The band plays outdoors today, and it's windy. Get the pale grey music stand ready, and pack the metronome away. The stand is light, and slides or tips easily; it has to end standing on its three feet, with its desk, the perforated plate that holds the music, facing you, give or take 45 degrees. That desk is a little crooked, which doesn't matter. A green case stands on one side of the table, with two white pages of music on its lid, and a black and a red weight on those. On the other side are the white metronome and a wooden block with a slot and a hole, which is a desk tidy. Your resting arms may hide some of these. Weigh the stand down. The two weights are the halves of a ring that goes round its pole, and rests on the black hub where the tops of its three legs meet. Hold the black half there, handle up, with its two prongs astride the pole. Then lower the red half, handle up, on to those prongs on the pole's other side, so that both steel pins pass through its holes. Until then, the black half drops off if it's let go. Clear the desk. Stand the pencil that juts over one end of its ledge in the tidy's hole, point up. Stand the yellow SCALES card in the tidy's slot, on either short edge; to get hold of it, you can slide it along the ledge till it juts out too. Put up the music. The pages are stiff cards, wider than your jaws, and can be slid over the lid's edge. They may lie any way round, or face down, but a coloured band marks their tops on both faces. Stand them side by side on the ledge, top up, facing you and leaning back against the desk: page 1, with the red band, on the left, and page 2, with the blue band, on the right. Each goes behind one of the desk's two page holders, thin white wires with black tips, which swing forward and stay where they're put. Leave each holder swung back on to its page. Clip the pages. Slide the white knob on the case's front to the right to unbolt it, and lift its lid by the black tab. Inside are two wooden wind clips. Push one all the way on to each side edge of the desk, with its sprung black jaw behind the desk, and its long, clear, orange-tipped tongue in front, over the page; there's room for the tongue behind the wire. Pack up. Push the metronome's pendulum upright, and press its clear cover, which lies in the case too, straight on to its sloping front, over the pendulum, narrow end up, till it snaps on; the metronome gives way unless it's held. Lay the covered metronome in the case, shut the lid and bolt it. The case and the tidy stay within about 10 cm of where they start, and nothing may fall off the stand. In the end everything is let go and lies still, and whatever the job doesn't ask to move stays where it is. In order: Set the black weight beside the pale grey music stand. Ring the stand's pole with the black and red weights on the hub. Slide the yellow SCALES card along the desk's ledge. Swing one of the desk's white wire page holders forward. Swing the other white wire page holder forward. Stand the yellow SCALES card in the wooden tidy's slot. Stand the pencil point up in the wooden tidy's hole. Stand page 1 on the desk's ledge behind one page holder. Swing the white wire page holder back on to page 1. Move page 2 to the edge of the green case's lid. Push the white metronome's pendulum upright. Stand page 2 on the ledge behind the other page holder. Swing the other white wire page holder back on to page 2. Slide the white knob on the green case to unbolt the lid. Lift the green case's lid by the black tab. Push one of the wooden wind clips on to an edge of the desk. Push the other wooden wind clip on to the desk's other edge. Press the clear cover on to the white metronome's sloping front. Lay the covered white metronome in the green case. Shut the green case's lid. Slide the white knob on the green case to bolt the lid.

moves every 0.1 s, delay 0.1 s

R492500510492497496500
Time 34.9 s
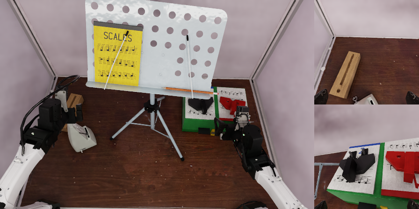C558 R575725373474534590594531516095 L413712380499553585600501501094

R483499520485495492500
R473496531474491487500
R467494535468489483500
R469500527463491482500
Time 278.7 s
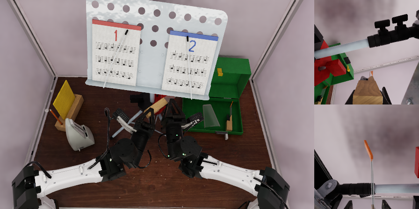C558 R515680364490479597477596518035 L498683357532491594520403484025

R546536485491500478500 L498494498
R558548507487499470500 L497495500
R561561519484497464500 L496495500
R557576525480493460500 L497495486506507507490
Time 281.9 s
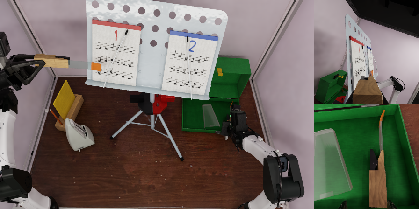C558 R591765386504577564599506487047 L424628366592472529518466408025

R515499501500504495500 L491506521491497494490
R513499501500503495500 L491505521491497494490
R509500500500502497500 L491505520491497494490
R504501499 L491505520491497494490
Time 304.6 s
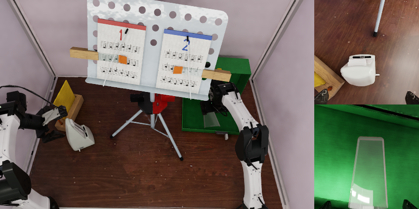C558 R571761402498598519599499514084 L403728364557578525540501408093

R506504499498504501500 L493502510500496497500
R506504499498504501500 L493502510500496497500
R506504499498504501500 L493502510500496497500
R507504500499504501500 L493502510500496497500
R506504500499503501500 L493502510500496497500
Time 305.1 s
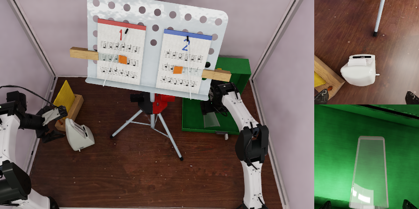C558 R571761402498598519599500514084 L403728364557578525540501408093

R506504500499503501500 L494501509500497498500
R506504500499503501500 L497499508501498498500
R506504500499503501500 L500496507502498498500
R506504500499503501500 L501495505503499498500
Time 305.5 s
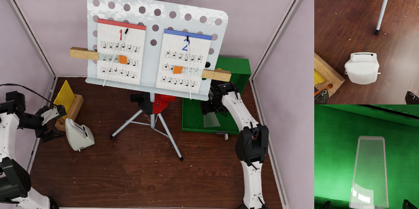C558 R571761402498598519599500514084 L401730365557578525541499409093

R506504500499503501500 L501495505502499498500
R505504500499503501500 L501495505502499498500
R502504499 L501495505502499498500
R500504499 L501495504502499498500
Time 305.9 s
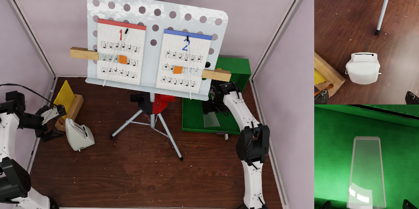C558 R573761403498598519599500512084 L401730365557578525542499409093

R499504498 L501496504
R499504498 L501496504
R500504498 L501496504
R500503499 L501496504
R500503499 L501496504
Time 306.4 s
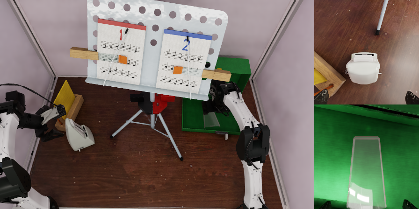C558 R573761402497598519599501511084 L401729365557578525542499409093

R499503499 L501496504
R499503499 L501497503
R499503499 L501498502
R500503499 L500499501
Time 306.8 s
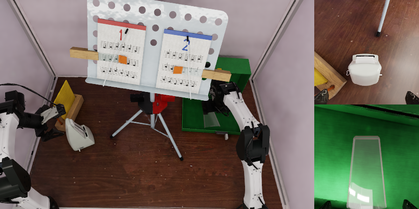C558 R573761402497598519599501511084 L401729366558577527542500409093

R500503499
R500503499
R499502499
hold
hold
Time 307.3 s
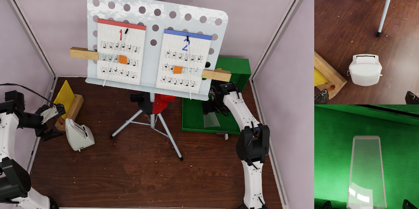C558 R573761402497598518599501511084 L401729366558577527542500409093

hold
hold
R499507501 L502506502
R499514503 L503513503
R498522505 L505524505501499500500
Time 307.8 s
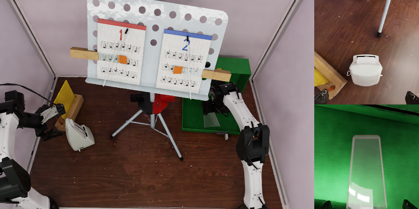C558 R573762402497598518599501511084 L401729366558577528543500410093

R497529507 L508535504
R497530508499500500500 L510536505
R497528508 L511530507
R497521507 L512524508503501501500
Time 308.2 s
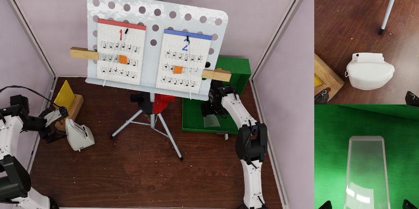C558 R573770403498599517599501510084 L402738367558576528545498411093

R498515506 L511522506
R498509504 L510519504
R499506502 L509516503
R499505501500500500460 L507512501
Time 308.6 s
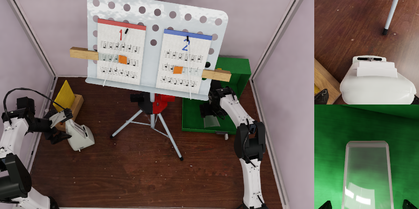C558 R572774405497598518599501510084 L404743369558576530545501411093

R499505500500500500460 L506509500
R499505499499500499460 L505508498
R500504497498500499460 L505508496
R500504497498500499460 L505508495
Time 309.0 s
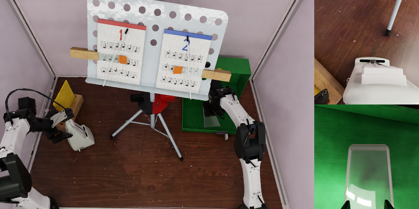C558 R572773406497598519599501510031 L404744371558575531545502411093

R500505496498500499479 L505508495497501501500
R500506495 L505508495497501501500
R500506495497500499500 L505508495497501501500
R500506495497500499500 L505508495498501501500
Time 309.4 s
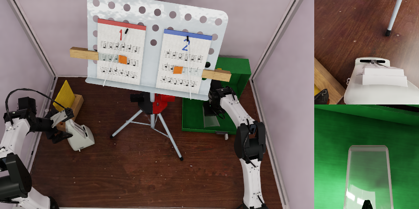C558 R572773406496598520599502510000 L404744371558575531545502411093

R500506495497500499500 L505508495498501501460
R500505495497500499500 L504508495498501501460
R500506495497499499500 L502506496498501502460
R500505495 L500505498499501502460
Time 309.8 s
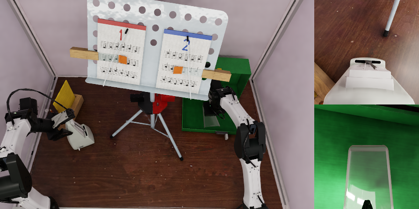C558 R572773406496598520599502510000 L406744370559575530545501411059

R500505495497499499500 L501505498499501502460
R500505495497499499500 L500505498499501502460
R501505496 L500505498
R500505496 L500505498
R500498495 L500505498
R501491495 L501505498
R501480495 L500505498
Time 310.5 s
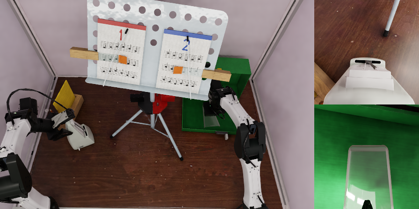C558 R572773406496598519599502510000 L406744370559575530545501411059

R500470497 L500505498
R500466500 L500505498
R500468498 L500505498
R501480496 L500505498
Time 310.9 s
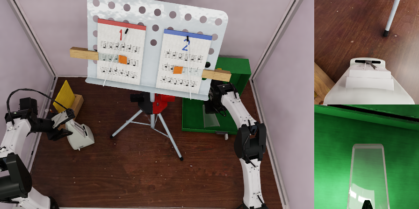C558 R572765406497598519599502510000 L406744370559575530545501411059

R501491494 L500505498
R501497496 L500505498
R501498497 L500505498
R500498499 L500505498
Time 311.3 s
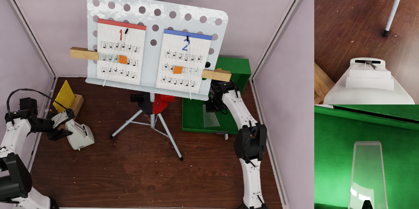C558 R572762405497598517600501510000 L406744370559575530545501411059

R500496501 L500505498
R500496501 L500505498
R500496501 L500505498
R500495501 L500505498
R500495501 L500505498
R500495501 L500505498
R500496501 L500505498
R500495502 L500505498
R500495502 L500505498
R499495502 L500505498
R499496501 L500505498
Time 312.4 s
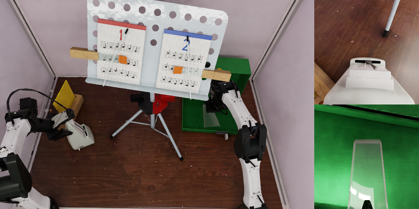C558 R572762404497599517600501510000 L406744370559575530545501411059

R499497501 L500505498
R500497501 L500505498
R500497501 L500505498
R499497501 L500505498
R499497501 L500505498
R500497501 L500505498
R500497501 L500505498
R499497501 L500505498
R499497501 L500505498
R500497501501499500540 L500498498
R500497501501499499540 L500491498
R499497501501499499540 L504481495499503502490
R499497501501499500540 L508471493499505502490
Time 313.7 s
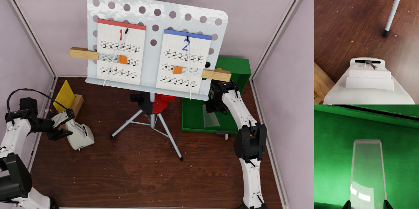C558 R572762404497599517600501510041 L406744370558576530545501410059

R499497501501499500540 L520464486498512501490
R499497501501499500525 L533460479499519499490
R499497501501499500506 L547460474500526498490
R499497501 L555463468499531497490
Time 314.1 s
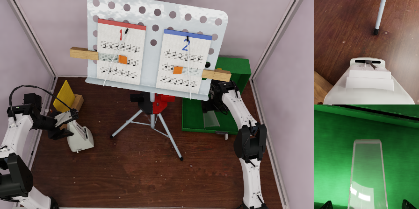C558 R572762404497599517600501510084 L412739366557581517530499405059

R499502501 L557470465499532497490
R500508501 L556475465499532498490
R500517500 L555480466500529497490
R499522500500500500500 L555481468501527496490
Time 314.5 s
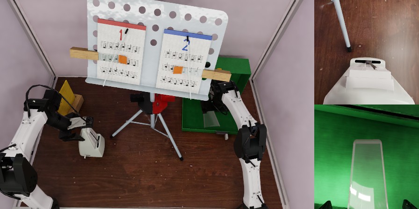C558 R572764404497599516600501510084 L428736358557582497500497400059

R499520503 L556482472502524493490
R498514507503500500500 L557482477502521491490
R498515507503500500500 L559484487502516489490
R498516505 L562486495502512488490
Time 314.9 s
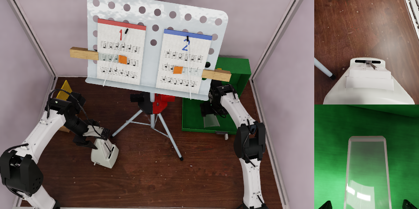C558 R572770404497599515600501510084 L445737349553583481473495404059

R498516504 L560490504502507487490
R498515504 L559492511501502486490
R499512503 L545495512501499486490
R499510501 L534496512500497486490
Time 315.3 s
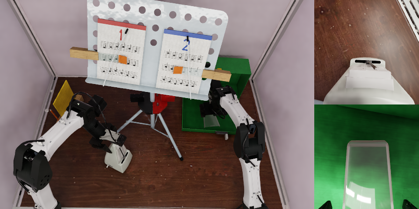C558 R572773405497599517600501510084 L461742348552582474461496408059

R500500500 L500500500500500500490
R500500500 L500500500500500500490
L496499498
L496499498
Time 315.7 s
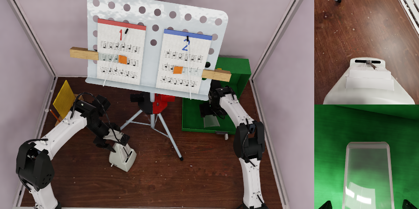C558 R572774405497599517600501510084 L462743349553581475461498408059

L496499498
R500503500 L493497498499500500490
R499506500 L491496499499500498490
R499508500 L489494499498500495490
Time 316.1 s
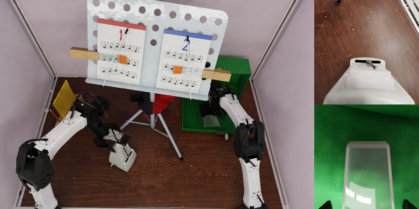C558 R572774405497599516600501510084 L462743349553581475460498408059

R499511500 L488491498497499492490
R499510500 L493490499497498492490
R500510500 L499489500498497493490
R500508499 L508488500499495494490
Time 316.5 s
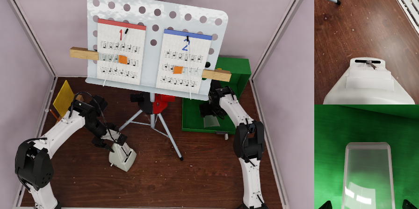C558 R572775405497599517600501510084 L460743349556579474459499409059

R500508499 L515488501499494495490
R499507499 L518488502498493495490
R499507499 L520489503499493495490
R499507499500500500460 L516489503500495495490
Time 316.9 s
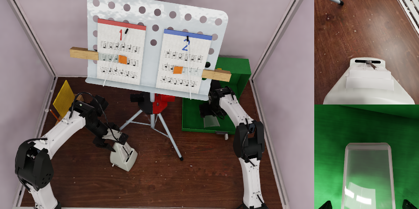C558 R572775405497599517600501510084 L463743349557579476462499407059

R500507499500500500460 L511489502499496495490
R500507499500500500460 L506489502499497495490
R499506498500500500460 L505489501499497495490
R499506498500500499460 L505489501499497495490
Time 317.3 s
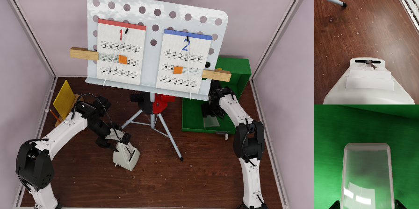C558 R572775405497599517600501510064 L465744350557579477464499407059

R500506498500500500460 L505489501499498495490
R500506499 L505490501499498495490
R500506499 L504492501499498495490
R499506498 L504494501499498495490
R499506498 L504496501499498495490
R500506498 L504498501499498495490
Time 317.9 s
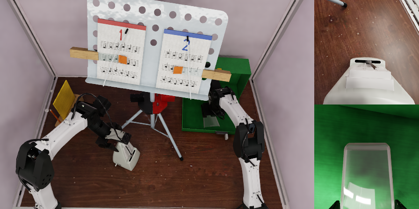C558 R572775405497599517600501510064 L465744350558578477464499407059

R499506498 L504500500499498496490
R500506498 L503501500499498497490
R500506498 L501502500499498498490
R499506498
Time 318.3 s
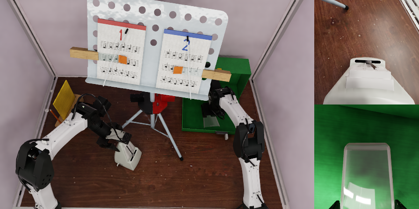C558 R572775405497599517600501510064 L466744350560577477464500407059

R499506498
R499506498
R500506498
R500506498
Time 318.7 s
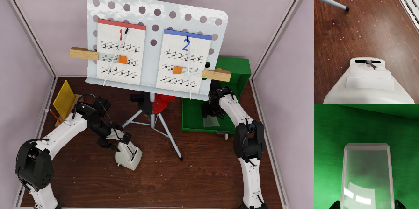C558 R572775405497599517600501510064 L466744350561576477465500406059

R500506498
R499506498
R499506498
R500499498
R499493498
R500482498
R500471498
R496460497501499500490
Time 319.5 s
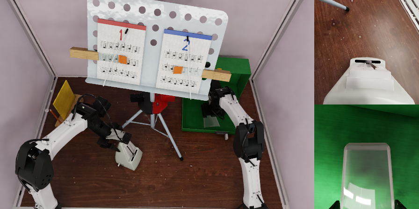C558 R572773405497599516600501510064 L466744350561576478465500406059

R493455496503498500490
R479457483507494502490
R467455473511491504490
R453450459518487506490
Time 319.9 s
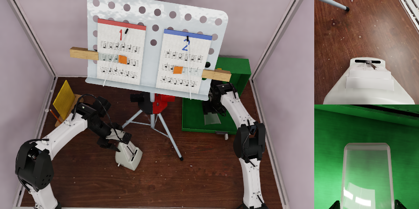C558 R571767403497599516599501511064 L466744350561576478465500406059

R442443458526484509490
R444447456531485512490
R448453456532488514490
R454458456532492517490
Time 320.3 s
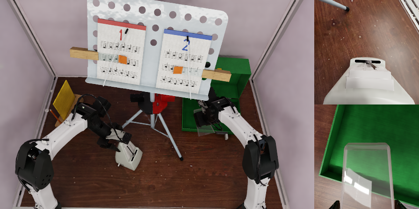C558 R556756384489595529596503527064 L466744350561576478465500406059

R455458455533494519490
R453455457534495522490
R451451459536496524490
R444453465537491527490
